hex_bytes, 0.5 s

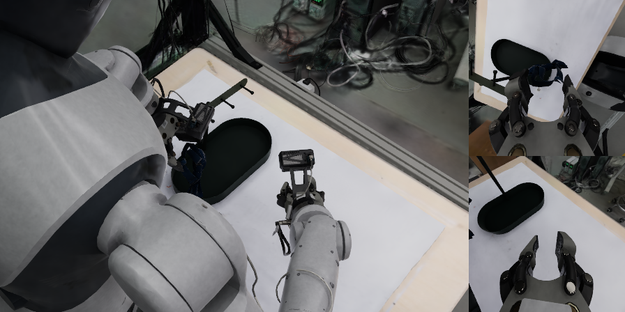R 134 1055 733, -9 50 86, 99 0 10, 35. L -105 983 765, 50 87 -7, -35 13 -93, 60. Camera 1186, 0 79 61, 100 0 0

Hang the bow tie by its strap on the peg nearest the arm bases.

800800800800800800B6085F69D81170961BBADD4F
